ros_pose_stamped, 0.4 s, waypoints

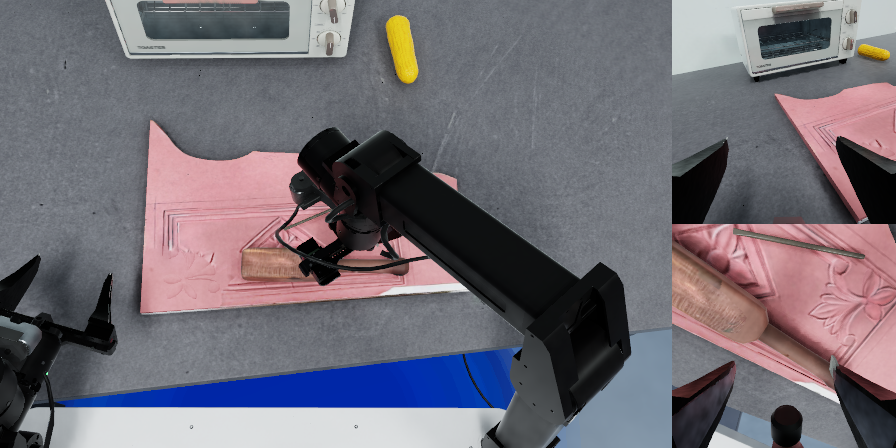R 266 -105 81, -1 -2 -100, 55 -84 1, 77. L 230 253 110, 94 -25 -22, -27 -96 -8, 88. Camera -3 -4 850, 38 -9 -92, -3 -100 9
right_pose: {position: {x: 0.2665, y: -0.1048, z: 0.0806}, orientation: {x: 0.959, y: 0.284, z: -0.008, w: 0.009}}
right_gripper: {position: 0.0772}
left_pose: {position: {x: 0.2299, y: 0.2532, z: 0.1097}, orientation: {x: 0.770, y: -0.134, z: 0.622, w: 0.054}}
left_gripper: {position: 0.0878}

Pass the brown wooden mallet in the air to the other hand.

right_pose: {position: {x: 0.2678, y: -0.0510, z: 0.0814}, orientation: {x: 0.826, y: 0.564, z: -0.007, w: 0.006}}
right_gripper: {position: 0.0777}
left_pose: {position: {x: 0.2300, y: 0.2533, z: 0.1098}, orientation: {x: 0.770, y: -0.134, z: 0.622, w: 0.054}}
